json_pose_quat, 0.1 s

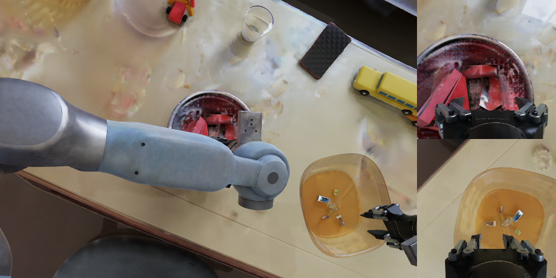R 358 -440 117, 1 0 -100, 79 61 1, 39. L 482 -87 53, 35 1 -94, 20 -98 6, 91. Camera 293 79 862, 21 -14 -97, 22 -96 19
{"right": {"position": [0.358, -0.440, 0.117], "rotation": [0.002, 0.442, 0.897, 0.004], "gripper": 0.039}, "left": {"position": [0.482, -0.087, 0.053], "rotation": [0.013, 0.979, 0.105, 0.175], "gripper": 0.091}}

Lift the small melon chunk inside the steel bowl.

{"right": {"rotation": [0.002, 0.441, 0.897, 0.004], "gripper": 0.040}, "left": {"rotation": [0.013, 0.979, 0.104, 0.176], "gripper": 0.088}}
